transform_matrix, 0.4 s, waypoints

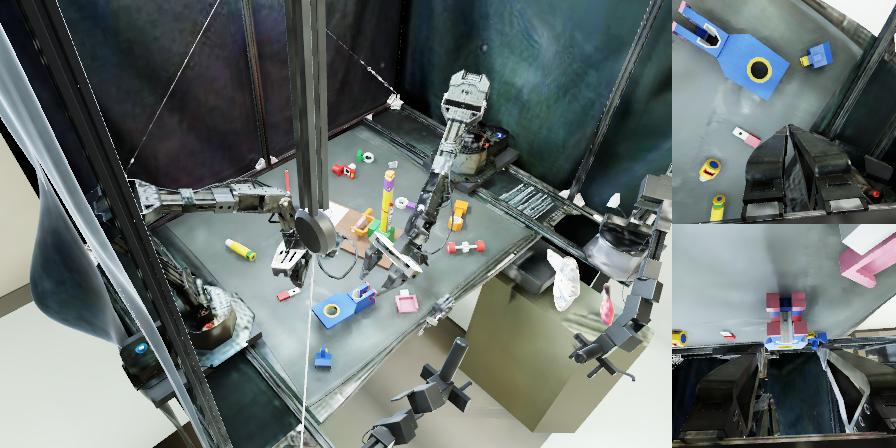R -174 110 65, 6 70 -71, -99 11 1, 54. L -111 275 145, -29 3 -96, -49 85 17, 0. Camera -682 661 1017, 54 -46 -71, -66 -75 0
right matrix: -0.086 -0.994 0.063 -0.174 -0.709 0.106 0.697 0.110 -0.700 0.015 -0.714 0.065; gripper: 0.054
left matrix: -0.821 -0.493 -0.286 -0.111 -0.521 0.853 0.025 0.275 0.231 0.170 -0.958 0.145; gripper: 0.000

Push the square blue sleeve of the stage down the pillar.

right matrix: -0.089 -0.994 0.061 -0.172 -0.697 0.106 0.709 0.113 -0.711 0.020 -0.703 0.073
left matrix: -0.826 -0.488 -0.280 -0.112 -0.522 0.851 0.058 0.279 0.210 0.195 -0.958 0.138
